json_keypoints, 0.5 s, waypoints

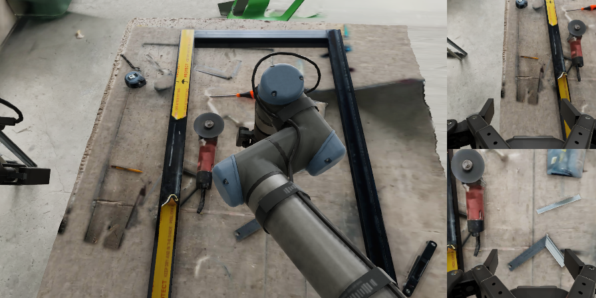R 559 -111 264, 19 -2 -98, -1 -100 1, 87. L 369 356 435, 48 1 -88, -1 -100 -2, 87. Camera 75 -35 1014, 54 4 -84, 6 -100 0
{"right": {"points": [536.1, -109.2, 382.0, 559.6, -57.4, 263.5, 558.1, -164.7, 264.9]}, "left": {"points": [311.5, 354.5, 539.6, 369.0, 302.6, 433.5, 369.8, 409.9, 435.6]}}

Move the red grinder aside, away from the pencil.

{"right": {"points": [669.7, 43.1, 286.4, 673.7, 95.8, 166.1, 670.5, -11.4, 166.8]}}
